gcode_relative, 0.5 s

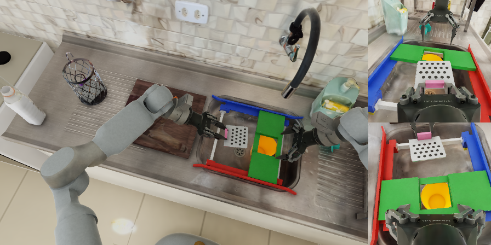R 551 -157 162, -1 45 -89, 99 -10 -6, 101. L 546 42 165, 4 -86 -50, -99 -10 10, 40. Camera 173 102 1025, 40 11 -91, 27 -96 0

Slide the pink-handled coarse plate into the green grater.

T1 G91 G1 X3.3 Y-19.0 Z-22.8 A-5.5 B-1.6 C3.5 S101.8
T2 G91 G1 X6.5 Y-12.5 Z-13.9 A6.3 B-3.0 C-4.3 S0.0
